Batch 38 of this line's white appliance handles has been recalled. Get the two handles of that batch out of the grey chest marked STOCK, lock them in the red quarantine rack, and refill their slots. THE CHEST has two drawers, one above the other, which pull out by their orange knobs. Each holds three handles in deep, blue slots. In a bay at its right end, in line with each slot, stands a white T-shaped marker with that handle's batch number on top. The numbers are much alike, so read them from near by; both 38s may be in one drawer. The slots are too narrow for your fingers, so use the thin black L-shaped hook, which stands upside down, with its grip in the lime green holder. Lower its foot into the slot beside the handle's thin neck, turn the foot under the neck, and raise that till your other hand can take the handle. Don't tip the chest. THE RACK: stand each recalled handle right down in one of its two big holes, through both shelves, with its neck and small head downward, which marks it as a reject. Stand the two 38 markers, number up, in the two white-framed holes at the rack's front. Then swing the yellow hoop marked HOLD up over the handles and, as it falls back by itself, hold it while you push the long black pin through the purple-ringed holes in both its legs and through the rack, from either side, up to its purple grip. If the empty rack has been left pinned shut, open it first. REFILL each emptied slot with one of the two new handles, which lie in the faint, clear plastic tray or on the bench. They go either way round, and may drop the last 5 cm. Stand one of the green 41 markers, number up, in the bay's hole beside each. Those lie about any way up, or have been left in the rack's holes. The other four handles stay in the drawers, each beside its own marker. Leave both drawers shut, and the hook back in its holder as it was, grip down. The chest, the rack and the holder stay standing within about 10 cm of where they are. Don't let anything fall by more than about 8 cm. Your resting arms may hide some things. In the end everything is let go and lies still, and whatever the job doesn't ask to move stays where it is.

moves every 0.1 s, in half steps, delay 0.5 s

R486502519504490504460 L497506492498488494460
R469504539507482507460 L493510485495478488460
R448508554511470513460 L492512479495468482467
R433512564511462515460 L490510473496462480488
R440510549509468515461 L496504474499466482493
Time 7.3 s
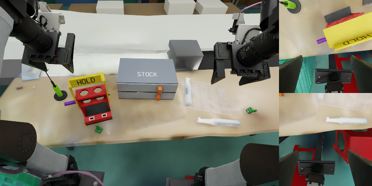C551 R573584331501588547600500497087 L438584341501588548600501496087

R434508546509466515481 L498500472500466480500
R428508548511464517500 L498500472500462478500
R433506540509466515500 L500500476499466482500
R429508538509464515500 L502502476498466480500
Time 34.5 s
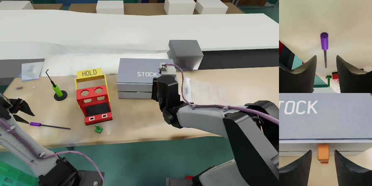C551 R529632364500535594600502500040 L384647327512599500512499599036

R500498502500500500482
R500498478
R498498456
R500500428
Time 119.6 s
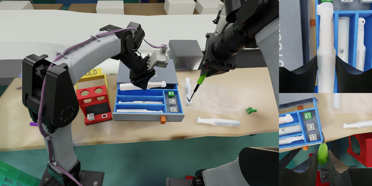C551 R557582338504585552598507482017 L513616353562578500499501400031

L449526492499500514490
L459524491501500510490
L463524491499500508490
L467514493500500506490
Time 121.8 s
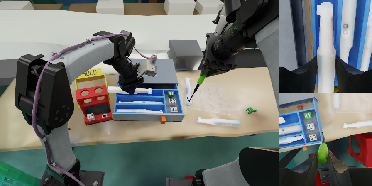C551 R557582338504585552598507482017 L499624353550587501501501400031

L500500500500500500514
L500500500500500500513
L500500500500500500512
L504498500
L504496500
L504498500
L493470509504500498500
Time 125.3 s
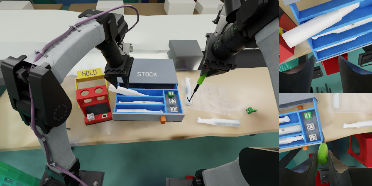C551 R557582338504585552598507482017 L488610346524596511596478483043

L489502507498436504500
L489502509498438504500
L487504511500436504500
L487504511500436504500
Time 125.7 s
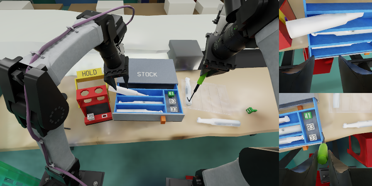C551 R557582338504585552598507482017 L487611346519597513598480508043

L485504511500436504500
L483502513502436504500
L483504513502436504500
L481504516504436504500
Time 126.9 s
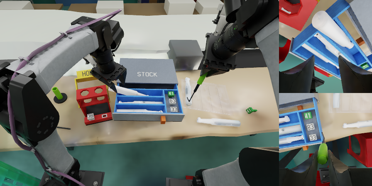C551 R557582338504585552598507482017 L483613347502598520555482582043

L477512518508462503500
L481514516506472503500
L481516514504476504500
L483512511504480504500
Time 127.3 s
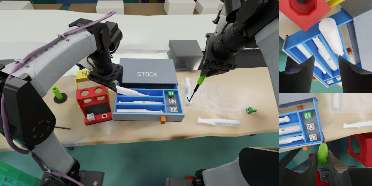C551 R557582338504585552598507482017 L480613349496597522530480593043

L485508509504486504500
L489502509504490504500
L489500507504492504500
L489500507502492504500
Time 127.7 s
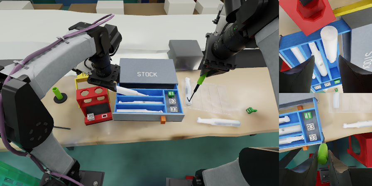C551 R557582338504585552598507482017 L479615350493597523517478596043

L489500507502494506500
L490500505502496504500
L494500504
hold
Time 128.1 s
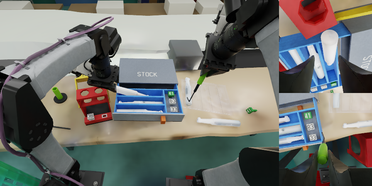C551 R557582338504585552598507482017 L478616351493597524513477597043

hold
hold
hold
L502514506498500498500
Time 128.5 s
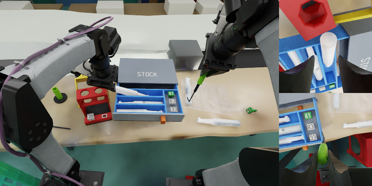C551 R557582338504585552598507482017 L477616351491596525511476597043

L501526510496502498500
L501534508494502499500
L500540504492502499500
L504542502490504499500
L504542500490504499500
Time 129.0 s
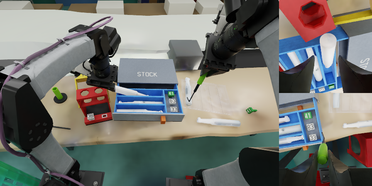C551 R557582338504585552598507482017 L477616352490596525511476596043

L506536498490506499500
L506534496490506499500
L508536497490506499500
L508534495490506499500
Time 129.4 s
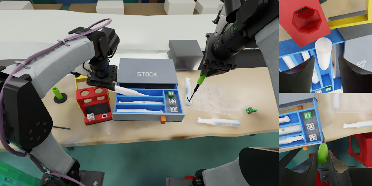C551 R557582338504585552598507482017 L476618354490596527509474596043

L507524493492506499500
L507512493496506498500
L508510495496506496500
L507508493496506498500
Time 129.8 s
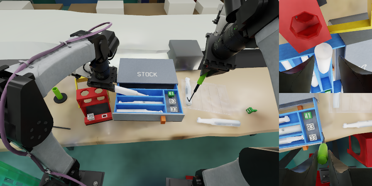C551 R557582338504585552598507482017 L475621355490596527508474596043

L507508493496506498500
L507508493496506498500
L507508493496506498500
L507508493496506498500
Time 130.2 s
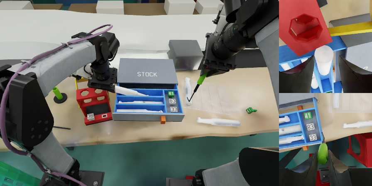C551 R557582338504585552598507482017 L475622355490596526508474596043

L507506493496506498500
L506506496496506498500
L504504498
L504504498
L502504500
L500504500
L500504500
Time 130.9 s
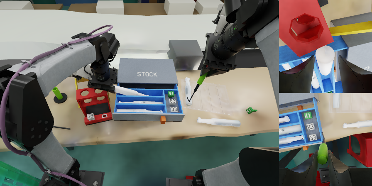C551 R557582338504585552598507482017 L476623354491596526509475596043

hold
hold
hold
hold
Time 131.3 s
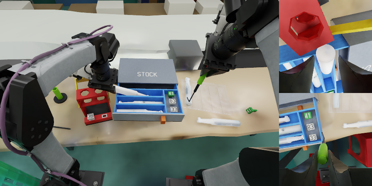C551 R557582338504585552598507482017 L476623354492596525511476596043

hold
L500498500500498500460
L500498500502498500460
L500498502502498500471
L500498500500498500471
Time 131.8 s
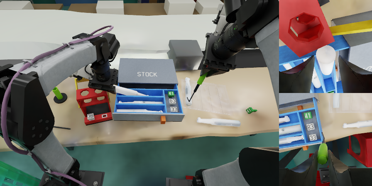C551 R557582338504585552598507482017 L476623354492597525511476596043

L500498500500500500471
L505472508504500500490
L511444515
L511416517506500498490
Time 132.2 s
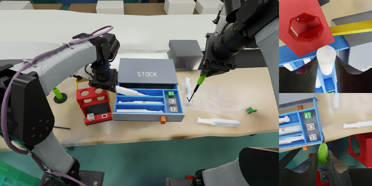C551 R557582338504585552598507482017 L476623354492597525511476597030

L510402521510500495490
L503392512518508502490
L497386508525516508490
L486394503530522520490
L478400498530528528490
L473410494531530534490
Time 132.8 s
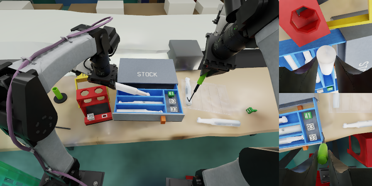C551 R557582338504585552598507482017 L476616354491597523511478597030

L471410492533532537490
L469418493535532539490
L467426495534532541490
L466434497534530543490
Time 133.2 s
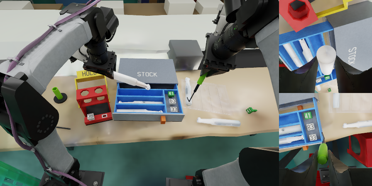C551 R557582338504585552598507482017 L476602355488595531518472594030

L466446497530528546490
L463454495526524548490
L463452495526522550490
L461446493528520552490
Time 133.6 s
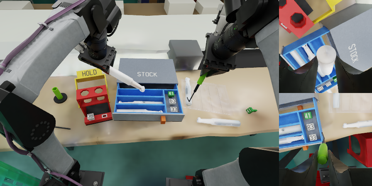C551 R557582338504585552598507482017 L473593354479587544538466586030

L459440487528518552490
L452436484529514554490
L450434480529510556490
L448432476527506558490
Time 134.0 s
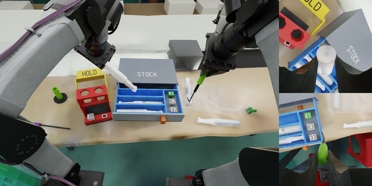C551 R557582338504585552598507482017 L470587355470574561558463573030

L447432470525502558490
L443432465525496558490
L438432457523492558490
L447456464516490547490
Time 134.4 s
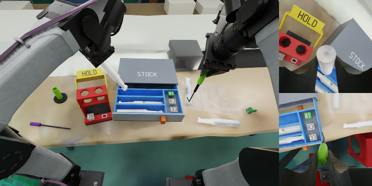C551 R557582338504585552598507482017 L467580355463556574573468561030

L458478473511490533490
L470496482506492522490
L481502484503494516490
L485500485505496510490
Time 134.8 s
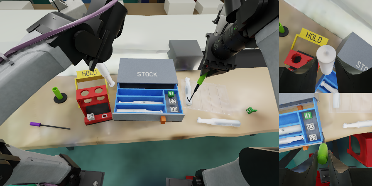C551 R557582338504585552598507482017 L463572351454536581581480555030

L485498485507496507490
L485494487506496505490
L487490487506496505490
L491486489506498503490
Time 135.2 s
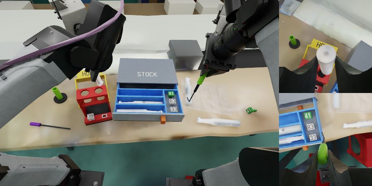C551 R557582338504585552598507482017 L459572349448528581582488556030

L491484489506498503490
L491484491506498501490
L491484491506498501490
L491488491
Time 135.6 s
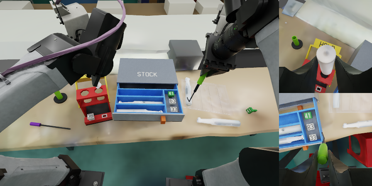C551 R557582338504585552598507482017 L458574349447526581582491557030

L494492495
hold
hold
hold
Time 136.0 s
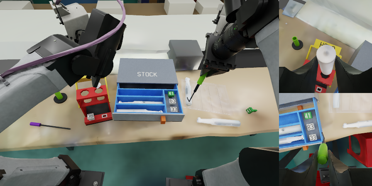C551 R557582338504585552598507482017 L458573348447525581582490557030

hold
L504504502
L504508504498500500490
L506510505
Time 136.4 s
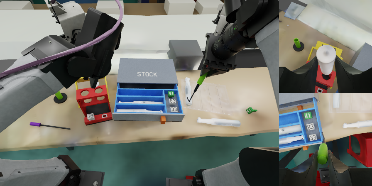C551 R557582338504585552598507482017 L457572347446523581581490557030

L509512507496500502490
L509514509
L509516511494500502490
L509518509494502502490
L509518509494502502490
L511520511492502503490
L513524515490502505490
L515530517488502505490
L515530517488502505490
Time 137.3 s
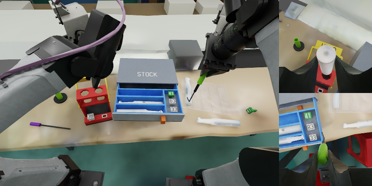C551 R557582338504585552598507482017 L457573348446524581582492557030

L513530517488502505490
L513532515488502505490
L509536511490502503490
L507540507494500500490
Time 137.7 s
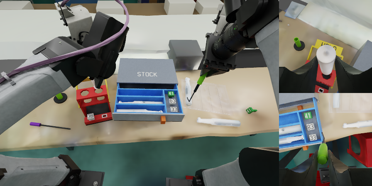C551 R557582338504585552598507482017 L458575349446524580582495557030

L504540506
L504528504
L502522502
L502520502
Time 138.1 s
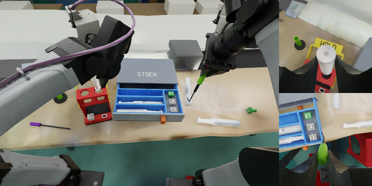C551 R557582338504585552598507482017 L460578351445526579582500557030

L502522502
L500520500504500496490
L500516498503500494490
L498508496
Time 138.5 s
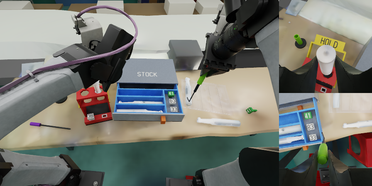C551 R557582338504585552598507482017 L460584351444527579582503557030

hold
hold
hold
L500508500
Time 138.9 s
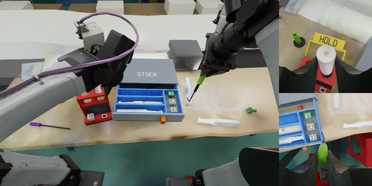C551 R557582338504585552598507482017 L460587351444526579582502557030

L502518500504500498490
L502528500
L500532500
L500532500
L500530500
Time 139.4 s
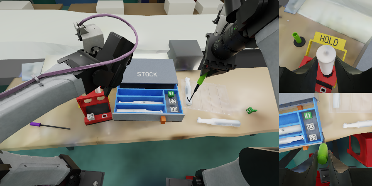C551 R557582338504585552598507482017 L460588351444526579582502557030

L500532498
L500530498
L500538500
L502536502494502502490
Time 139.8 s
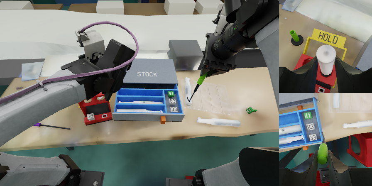C551 R557582338504585552598507482017 L460592351445526579582500557030

L504530504494502500490
L504524504
L504528504
L502530504
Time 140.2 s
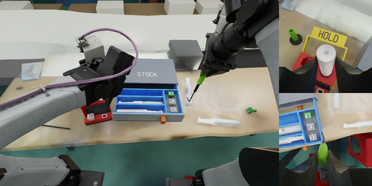C551 R557582338504585552598507482017 L460596351444524579582498558030

L502530504
L502524504
L502518504
L502514504
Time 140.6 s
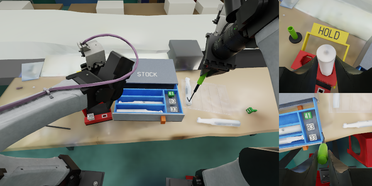C551 R557582338504585552598507482017 L460599351444525579582499558030

L502514504
L502512504
L502510504
L502506502
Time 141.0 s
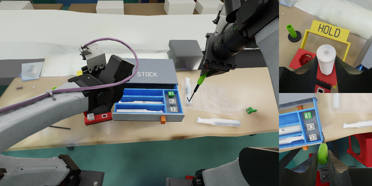C551 R557582338504585552598507482017 L460602351445525580582499557030

hold
hold
hold
L500506500502500500490
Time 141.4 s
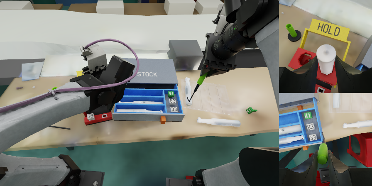C551 R557582338504585552598507482017 L460603351445526579582500557030

L500510500504500502490
L500520502500500504490
L500524502499500506490
L498524502499500506490
L498524500
L498520500
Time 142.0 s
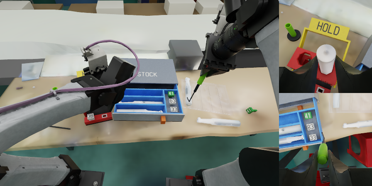C551 R557582338504585552598507482017 L460604351445525579582500557030

L498518500
L498512500
L498510500
L500514500
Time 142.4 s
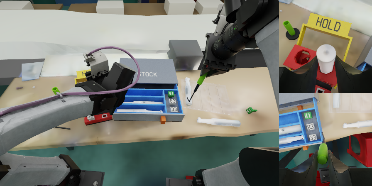C551 R557582338504585552598507482017 L460609351445525580582501557030

L500518500
L500512498
L500508498498500498490
L500508498
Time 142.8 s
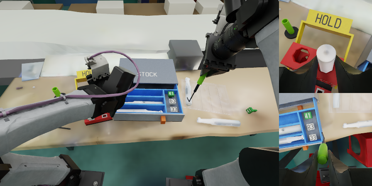C551 R557582338504585552598507482017 L460611351445524580582500557030

L500506498
L500506498
L500506498
L502508498
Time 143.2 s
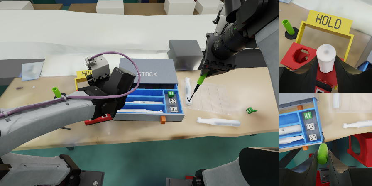C551 R557582338504585552598507482017 L460611351444523580582500557030

L502506498
L502506500
L504506502
L502504502
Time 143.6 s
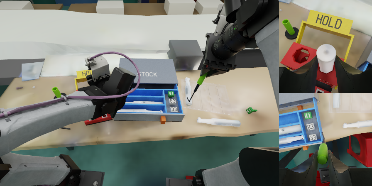C551 R557582338504585552598507482017 L460611351444523580582500558030

L502504502
L502504502
L502504502
L502504502
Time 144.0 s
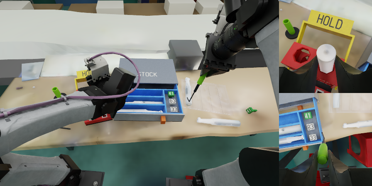C551 R557582338504585552598507482017 L460611351443522579581499558030

L502504502
L502504502
L502504502498502500521
L502504500498502500521
L502504500498502500518
L492492499504496504500
L488488497506494505500
L488488497506494505500
R519500492498504498490 L505476484508494505500
R539500483498508498490 L526466472508494503500
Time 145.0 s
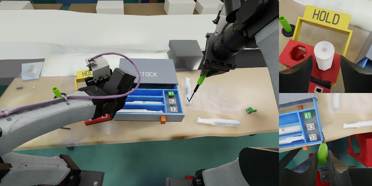C551 R557582338504585552598507482017 L462614351448527581584500555050

R562502471498514498490 L550464470508502499495
R573502462498516498490 L573456484517510489495
R571502460496514498490 L569464486515512487500
R569504462494512499490 L568472492507518489500
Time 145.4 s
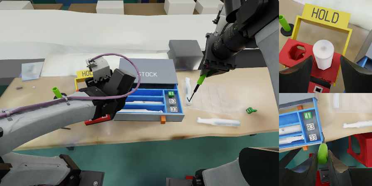C551 R557582338504585552598507482017 L461614351446526580583501555050

R571508462494510499490 L570476498503524492500
R569508462496510498490 L570478500498528494500
R569508460496508496490 L570482498490532499500
R567506460496508498490 L572484496486536501500
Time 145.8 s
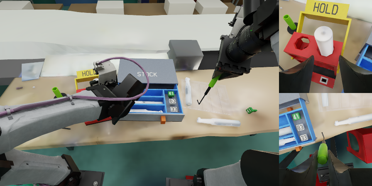C551 R568581334510585551596506472017 L466613344448526581585509552045

R567506460494508499490 L574482496488536501500
R567508462494510499490 L578482496486540501500
R569506464494510499490 L580484495486540501500
R566506468496508498490 L578484496486538501500
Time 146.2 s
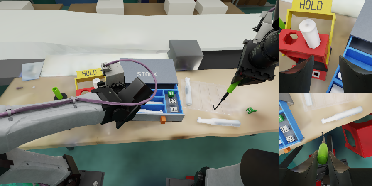C551 R581582328516586548592504462017 L474613343457527586590508543045

R560506475496506500490 L588486495484544503500
R555504481498504500490 L600490494482548503500
R536500493 L610492493478554506500
R516498501 L614490493478556504500
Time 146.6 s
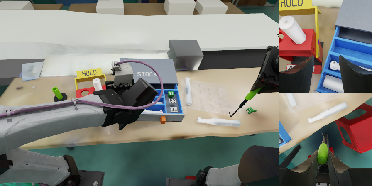C551 R594582321522587545588502453017 L483614342470533589595513528045

R505494508 L618488490478558502500
R504494506 L619486488480558502500
R504494506 L619486486480560502500
R504496506 L619486486478560502500
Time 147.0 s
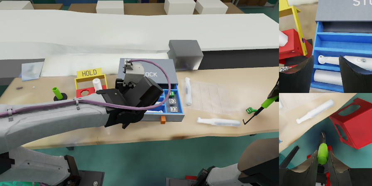C551 R604583315525588540585500447017 L493614342485541590598518508045

R502498504 L619486484478560502500
L619486482478560502500
L617488480478560502500
L617486478478560502500
